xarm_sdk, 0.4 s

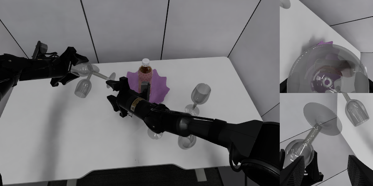R 386 86 216, 69 67 -27, -43 8 -90, 54. L 461 192 263, 58 -56 -59, 19 -61 77, 68. Camera 28 8 702, 57 -4 -82, -7 -100 0
right.set_servo_cartesian([385.9, 86.2, 215.5, -106.9, 20.3, -52.2])
right.set_gripper_position(466)
left.set_servo_cartesian([461.4, 192.1, 263.0, 127.4, -14.2, 35.2])
left.set_gripper_position(587)

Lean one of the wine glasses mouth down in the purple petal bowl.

right.set_servo_cartesian([397.1, 108.6, 220.7, -85.4, 38.2, -57.4])
right.set_gripper_position(426)
left.set_servo_cartesian([457.9, 189.5, 261.0, 127.2, -12.8, 34.8])
left.set_gripper_position(230)
